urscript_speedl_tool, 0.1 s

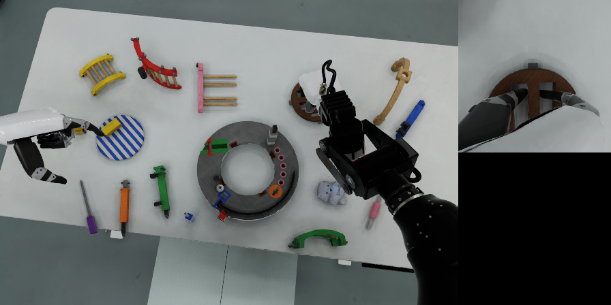R 179 802 383, -19 98 8, -14 -11 98, 13, tips -25 137 200, -32 170 214, -39 127 163, -60 130 156, -82 134 150. L -276 591 168, 65 57 -50, 56 8 83, 91, tips 26 92 187, 23 213 189, 37 127 148, 58 132 142, 80 136 135. Camera 773, -1 96 29, 100 1 0

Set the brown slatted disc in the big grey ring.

speedl(in_tool([0.023, -0.032, -0.004, 0.00, 0.00, 0.00]), a=5) # right
rq_move(229) # right
set_thumb([0.000, 0.000, 0.000]) # right
set_index([0.000, 0.000, 0.000]) # right
set_middle([0.000, 0.000, 0.000]) # right
set_ring([0.000, 0.000, 0.000]) # right
set_little([0.000, 0.000, 0.000]) # right
speedl(in_tool([0.000, 0.000, 0.000, 0.00, 0.00, 0.00]), a=5) # left
rq_move(0) # left
set_thumb([0.000, 0.000, 0.000]) # left
set_index([0.000, 0.000, 0.000]) # left
set_middle([0.000, 0.000, 0.000]) # left
set_ring([0.000, 0.000, 0.000]) # left
set_little([0.000, 0.000, 0.000]) # left
